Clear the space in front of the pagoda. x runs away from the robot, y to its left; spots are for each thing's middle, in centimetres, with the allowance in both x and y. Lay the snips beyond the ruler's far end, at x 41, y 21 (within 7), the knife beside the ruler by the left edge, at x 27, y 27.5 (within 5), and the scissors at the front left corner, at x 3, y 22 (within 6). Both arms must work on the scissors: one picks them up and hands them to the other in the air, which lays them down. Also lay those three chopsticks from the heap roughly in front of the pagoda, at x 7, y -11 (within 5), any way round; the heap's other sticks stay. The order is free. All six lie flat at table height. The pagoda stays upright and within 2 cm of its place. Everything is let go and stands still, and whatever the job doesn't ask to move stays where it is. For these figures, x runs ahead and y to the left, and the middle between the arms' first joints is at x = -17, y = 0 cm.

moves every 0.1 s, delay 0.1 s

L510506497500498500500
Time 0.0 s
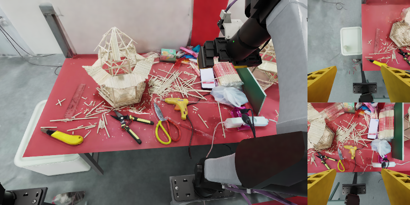C551 R551574345500590543600498505093 L374576332498590544600498508093

L520511494500496500500
L530515490500494500495
L533511486503491500495
L531509486504488500494
L530510486504486500500
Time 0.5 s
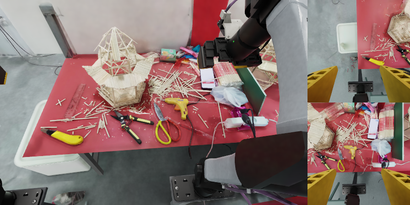C551 R551574345500590543600498505093 L385583329499592540600497508088

L529512488504485500494
L528514489504484500500
L527514489504483500495
L526512489504483500500
L526512489504483500495
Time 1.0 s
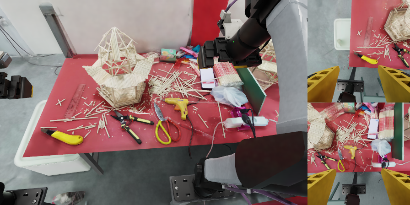C551 R551574345500590543600498505093 L401591324495592539599498516080

L526513489504483500500
L526515489504483500495
L526517490503483500500
L527520492502483501495
L528520493502483501500
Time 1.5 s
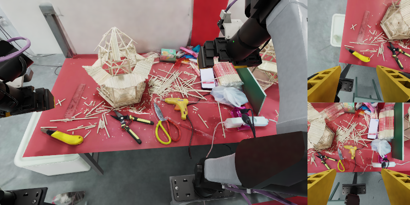C551 R551574345500590543600498505093 L416598318492592539597497526073

L528520494502483501495
L528520495502484501500
L528519496502484501495
L529519497502485501500
L531517499503486501495
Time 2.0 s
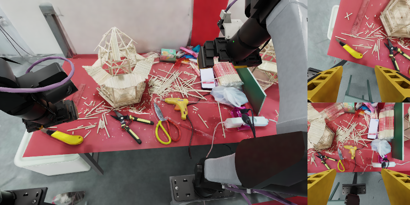C551 R551574345500590543600498505093 L431608315486592536592499538066

L533513502504486500500
L535511504504487500495
L535511505504487500500
L534512505504488500495
L533513505503488501500
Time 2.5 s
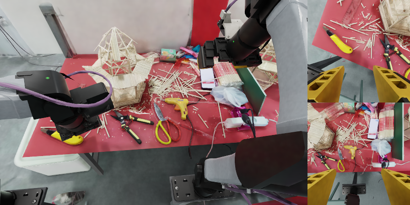C551 R551574345500590543600498505093 L447617314482592534587499549058

L533513506503489501495
L533513507502489501500
L532514507502490502495
L532515507501490502500
L531516507501490503495
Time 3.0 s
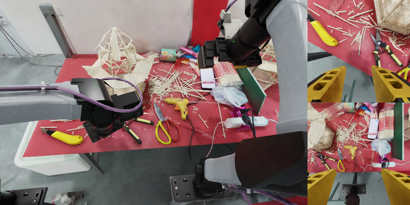C551 R551574345500590543600498505093 L463624317480592533581496559051

L528516506500490504500
L514510502499493505500
L508508500498493506500
L504507499497494507500
L508508500497494507500
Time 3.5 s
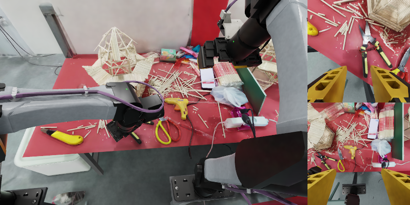C551 R551574345500590543600498505093 L477630322481592534575491566047

L502509497496496508500
L498508494496496509494
L495506493496497508494
L496505494496497508500
L495506494496498508500
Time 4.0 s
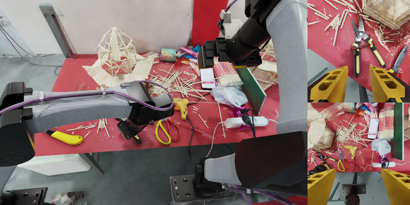C551 R551574345500590543600498505093 L483633324480592533571490570042

L495506494496498508500
L494506494495498508500
L494506494495498508500
L492505493495498508500
L488504491496498508500
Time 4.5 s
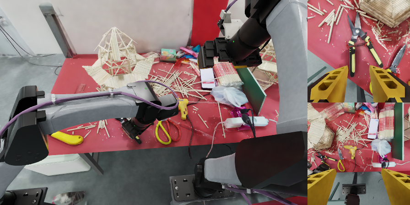C551 R551574345500590543600498505093 L487634325480592533570490571042

L486503491496499508500
L486502491496499508500
L486502491496499508500
L486502491496499508500
L488502492496500508500
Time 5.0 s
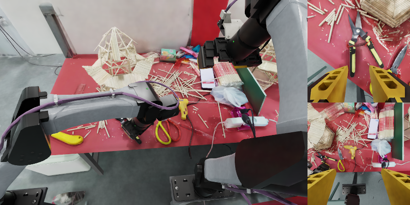C551 R551574345500590543600498505093 L486635325477592532569492572042

L491502494497500506500
L493501496498500504500
L495500497
L497499499
hold
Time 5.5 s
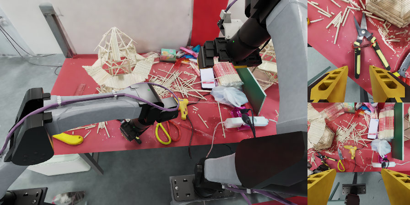C551 R551574345500590543600498505093 L483635323473592529569498572042

hold
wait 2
L497508504
L494514507
L494514508
L499512509501501497500
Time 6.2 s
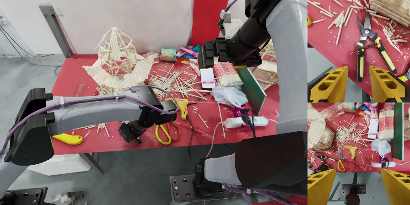C551 R551574345500590543600498505093 L481639322469591528569501572042

L503509511502501495500
L503509511502501495500
L504505511502502495500
L505503510502502495500
L505503509502502496500
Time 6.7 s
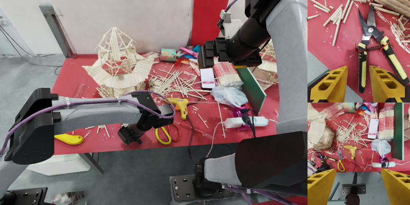C551 R551574345500590543600498505093 L480644323469591527569501573042

L504504508502502496500
L504505508502502497500
L503505508501502497500
L504502508501502497500
L502501507501502498500
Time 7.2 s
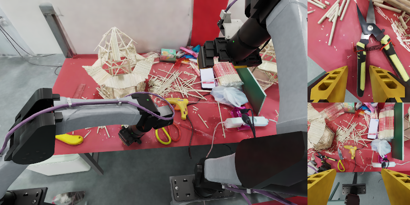C551 R551574345500590543600498505093 L481646323471591528569500572042

L501501507
L501501507
L501501507
L501501506
L501500504
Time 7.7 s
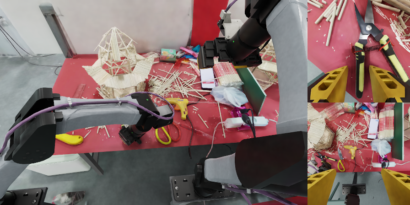C551 R551574345500590543600498505093 L481647324471592528570499572042

L501499502
L501498501
L501497501
L501497501
L501497501
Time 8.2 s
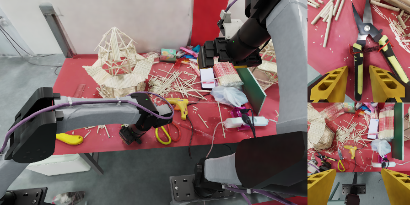C551 R551574345500590543600498505093 L481647325472592529570499571042

L501497501
L501497501
L501497501
L501497501
L501497501
L501497501501499499460
L500497501501499499460
L501497501501499499480
L501498501501499499481
L501497501501499499481
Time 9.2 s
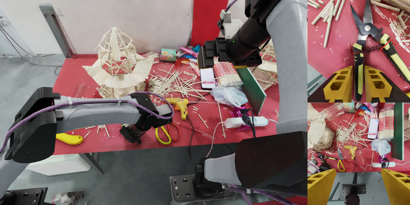C551 R551574345500590543600498505093 L481647325472592528570499571019

L501498501
L501498501
L501498501
L501498501
L501498501
L501498501
L501498501
L501498501
L501498500
L501498501
L501498500
hold
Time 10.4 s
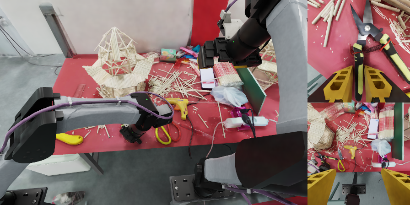C551 R551574345500590543600498505093 L481647325472592529570499572019

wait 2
L501488497
L501477494
L501464490
L498456487
L489454482
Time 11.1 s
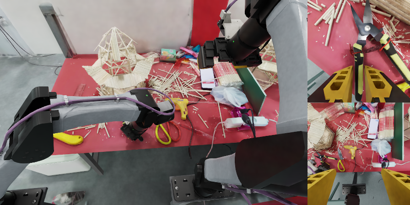C551 R551574345500590543600498505093 L483642325474592530569496572019

L481456478498501503490
L465469478498501505490
L455484480497501505490
L448499483497501506490
L453506488498501504490
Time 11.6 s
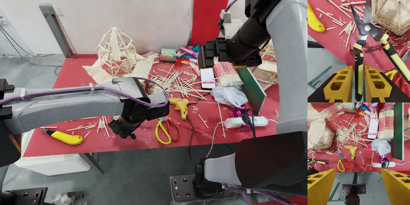C551 R551574345500590543600498505093 L474627319474592530569496572019

L458508495
L459507500
L460506503
L459506505500503500490
L460507508500504500490
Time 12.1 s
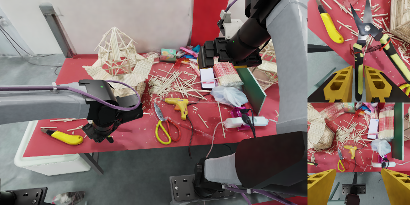C551 R551574345500590543600498505093 L456627316472592528567498574019

L459508510500505501490
L460508513500505502490
L460508516500505502490
L462508520501511502490
L463509522501516503490
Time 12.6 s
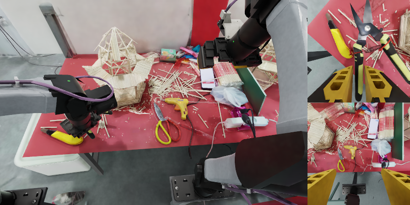C551 R551574345500590543600498505093 L439627320473592527566497575019

L466508526501521503490
L469508530501524503490
L472508534502526503490
L475508536502527503490
L479508538502527502490
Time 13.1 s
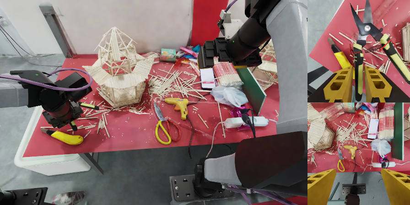C551 R551574345500590543600498505093 L423628330476592532577498563019

L483508541502528501490
L487509542501528500490
L490509543501529499490
L494510544501529499490
L496511547501529498490
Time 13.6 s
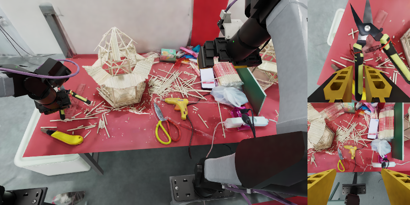C551 R551574345500590543600498505093 L410628344482591537591500542019

L499512551502529498490
L501510555503529497490
L501507556504529497490
L501507557504529496490
L500507556505529496490
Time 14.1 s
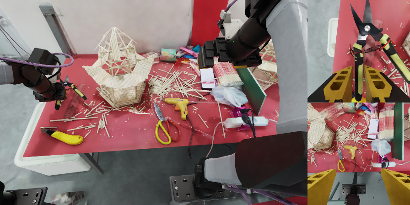C551 R551574345500590543600498505093 L403631358490592538598502521019

L500508555505529496490
L500509554504529496490
L500509555504529496490
L500509554504529496490
L499511549503528496490
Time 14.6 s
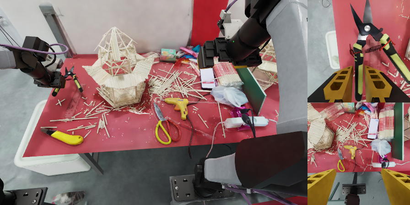C551 R551574345500590543600498505093 L397631376499591541600502497020

L499513546502528496490
L499515544501529495490
L499517543500529495490
L499518541500529495490
L500519539499528495490
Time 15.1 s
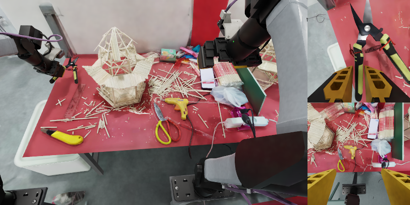C551 R551574345500590543600498505093 L390631395509590542596503473020

L501520535499528494490
L506520523498523493490
L508528513497520493490
L511533508495517493490
L513532508497514493490
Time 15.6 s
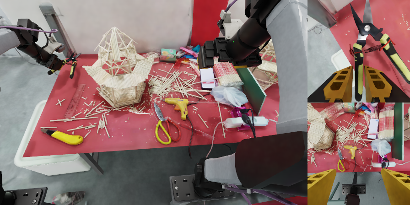C551 R551574345500590543600498505093 L385631407516591539589504455020

L513535506497511494490
L513534501496509494490
L512532503498508494490
L512528505499507494490
L512528505499507494490
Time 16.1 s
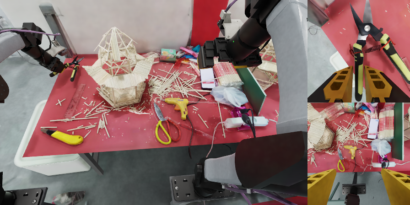C551 R551574345500590543600498505093 L385637408517592535587503450020

L512529505499507494490
L512531505498506494490
L512531504498506494490
L512529505499506494490
L512525504500506494490
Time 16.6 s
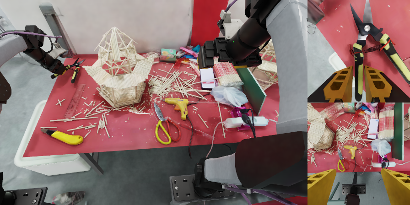C551 R551574345500590543600498505093 L385640408517593533586502449020

L512523504500506495490
L512523504500506495490
L512523504500506495490
L512523504500506495490
L511523504500506495490
L511521504500505494490
L510515504500504495490
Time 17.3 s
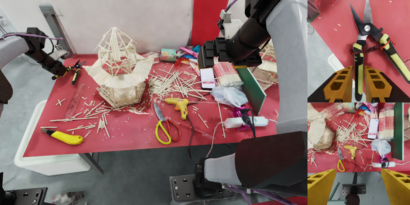C551 R551574345500590543600498505093 L385643408518593532585501448020

L508506503501503496490
L505498503502502497490
L502497502
L501498501
hold
